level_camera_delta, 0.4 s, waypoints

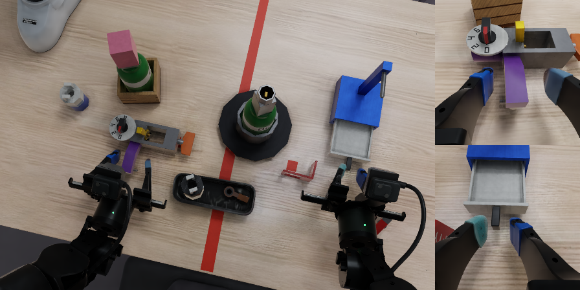R 232 776 105, 17 61 77, 98 -1 -21, 24. L -152 786 131, 21 44 87, 97 -1 -23, 46. Camera 821, 0 98 19, 100 0 0

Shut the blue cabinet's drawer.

R499501500500500501501 L492470455500500500501
